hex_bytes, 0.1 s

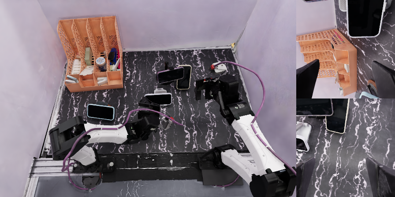R 245 734 488, -21 45 87, 97 -1 24, 87. L -36 826 439, 23 37 90, -3 93 -38, 89. Camera 957, -2 86 50, 100 3 0

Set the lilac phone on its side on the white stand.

80080080080080080000080080080080080080000E
